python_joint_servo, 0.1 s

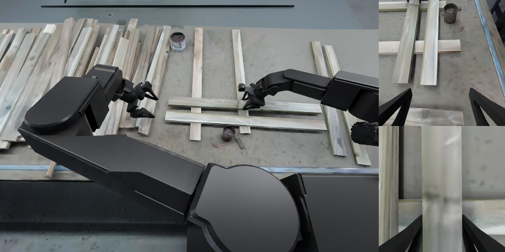R joints -64 14 90 -60 -58 36 43, 482 21 35, 1 43 -90, 100 -5 -1, 49. L joints 83 -67 -104 67 -5 -69 55, 379 427 160, -3 -71 -70, -100 5 -1, 80. Camera -3 277 752, 45 1 -89, 1 -100 -1
right.servo_j([-1.116, 0.251, 1.572, -1.050, -1.007, 0.634, 0.744])
right.gripper.move(0.049)
left.servo_j([1.440, -1.173, -1.810, 1.170, -0.096, -1.205, 0.966])
left.gripper.move(0.080)

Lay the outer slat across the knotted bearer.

right.servo_j([-1.117, 0.249, 1.571, -1.053, -1.011, 0.625, 0.751])
right.gripper.move(0.006)
left.gripper.move(0.081)
